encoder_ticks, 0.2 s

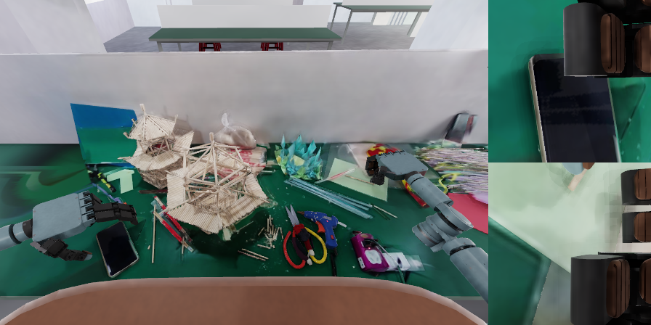R joints 118 -71 76 59 -42 2 -124, 563 -506 27, 0 -1 -100, -94 34 0, 27, tips -73 -77 105, -74 -111 111, -52 -124 110, -14 -82 62, 5 -92 54. L joints -61 -42 -123 100 -137 -70 -89, 312 390 64, -3 1 -100, 81 -58 -3, 118, tips -79 56 118, -106 188 105, -81 201 100, -12 82 61, 8 91 52. Torso joints 24. Base. Camera 57 -2 600, 72 -1 -70, -1 -100 0
3392,1243,2907,2717,1575,2071,636,27,-73,-77,105,-74,-111,111,-52,-124,110,-14,-82,62,5,-92,54,1351,1566,651,3187,492,1251,1030,118,-79,56,118,-106,188,105,-81,201,100,-12,82,61,8,91,52,24,0,0,2048

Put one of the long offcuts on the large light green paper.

3392,1252,2898,2725,1578,2066,643,30,-73,-77,104,-74,-111,111,-52,-124,110,-14,-82,62,5,-92,54,1351,1566,651,3187,492,1251,1030,121,-79,56,118,-105,187,105,-81,200,101,-12,82,61,8,91,53,24,0,0,2048
